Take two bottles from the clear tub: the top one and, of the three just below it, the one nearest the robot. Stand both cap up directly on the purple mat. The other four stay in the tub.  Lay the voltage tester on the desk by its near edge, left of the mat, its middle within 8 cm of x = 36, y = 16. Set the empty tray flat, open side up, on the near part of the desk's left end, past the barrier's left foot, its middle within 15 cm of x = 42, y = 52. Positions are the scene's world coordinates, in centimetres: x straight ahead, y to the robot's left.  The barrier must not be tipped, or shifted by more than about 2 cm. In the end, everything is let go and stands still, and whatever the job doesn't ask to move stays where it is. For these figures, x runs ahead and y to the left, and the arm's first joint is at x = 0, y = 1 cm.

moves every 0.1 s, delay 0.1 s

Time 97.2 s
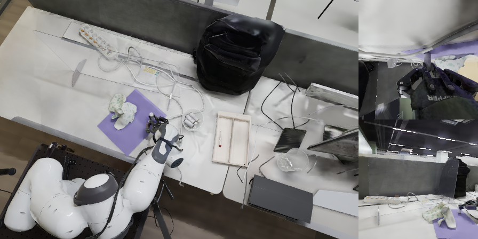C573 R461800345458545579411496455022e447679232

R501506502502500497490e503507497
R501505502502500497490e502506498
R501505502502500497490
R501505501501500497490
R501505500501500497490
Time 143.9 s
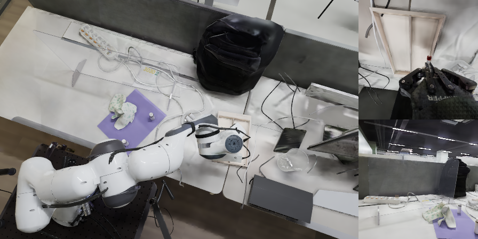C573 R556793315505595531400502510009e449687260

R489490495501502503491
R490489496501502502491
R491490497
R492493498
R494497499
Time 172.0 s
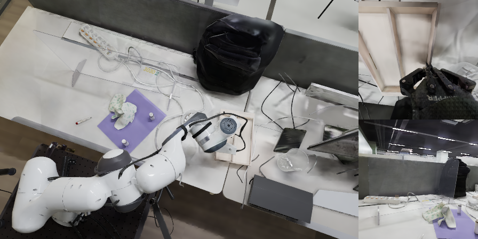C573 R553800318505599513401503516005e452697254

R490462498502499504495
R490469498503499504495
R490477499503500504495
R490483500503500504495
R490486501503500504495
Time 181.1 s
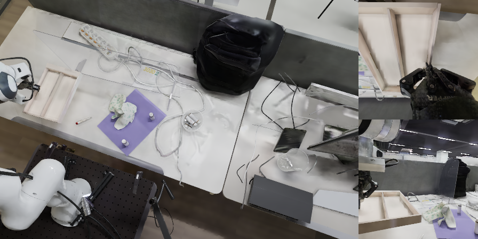C573 R311772373501599517404496527005e344641272

R466516512497505496495
R466516513497505496495
R467516513496505496495
R466518513496505496495
R466521514497505496495e464531513
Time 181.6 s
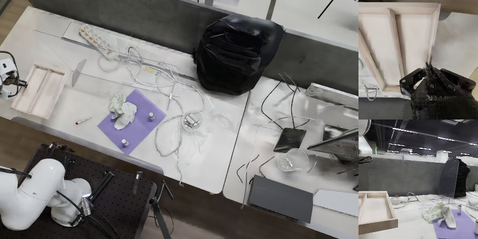C573 R294772378501599517404496527005e335647275

R467523514497505496495e464533513
R469530514497505496495
R471535515498505496495
R473538516498505496495
R479546514497505496495
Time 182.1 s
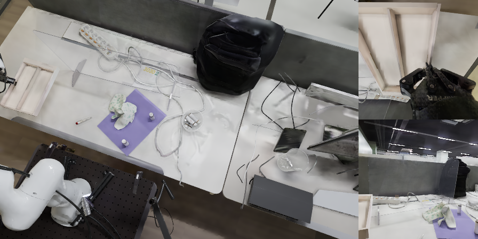C573 R277775383501599517404496527005e325656279

R483552512497505496495
R488556512497505496495
R496561510497505496495
R501561509497505497495
R505558507498505498495
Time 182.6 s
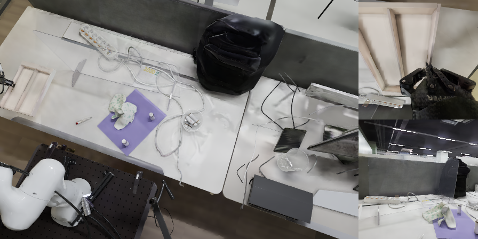C573 R267789385502599516404498526005e316668283

R508548507498505498495
R508542507499505499495
R509536507499505499495
R509533506499505499495e494523509
R510530505499505499495e494521508
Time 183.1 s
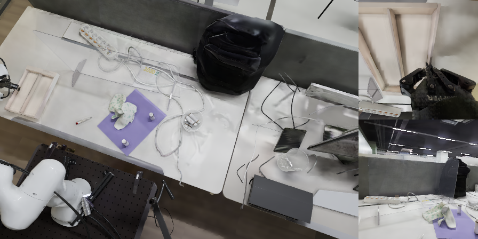C573 R265801386503599515404499526005e313677287

R511526504500505499495
R513524505500504498495
R514523504500504498495
R514523504500503498495
R515524504500503498495
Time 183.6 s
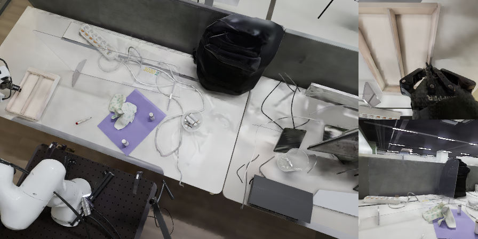C573 R263805386502599514404498528005e312681288

R515523504500503498495
R515522504500503498495
R515520504500503498495
R515518503500504498495
R515516503499504498495
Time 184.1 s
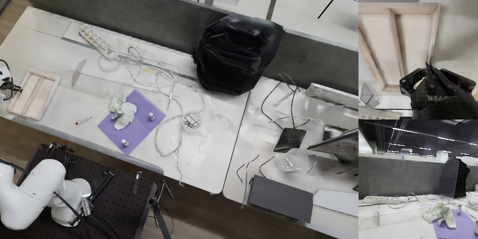C573 R263807387503599515404499528005e311683288

R515515503499504498495
R516515503499504498495
R517516502499504498495
R515514502499504498495
R511510501500503499495
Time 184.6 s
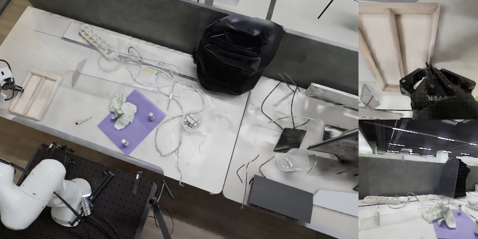C573 R265809387504599514404500529005e311684289

R505505500
R503504499
R503504499
R503504499
R503504499
R503504499
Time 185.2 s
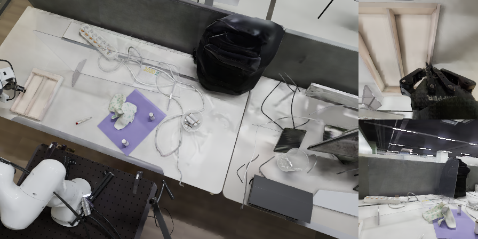C573 R266810388504599514405500531005e311684289

R503504499
R503504499
R503504499
R503504499
R503504499
R503504499500500500535
R503504499500500500535
R503504498500500499532
R504504497499499499522
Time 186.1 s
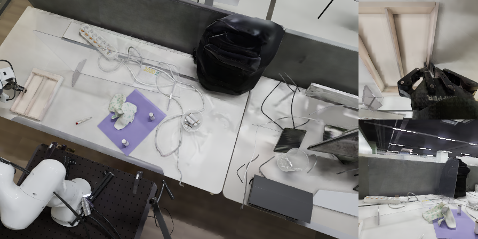C573 R266810388504599515405499532022e311684289

R504494496499499499513
R503484496
R503471496
R503458496
R501447495
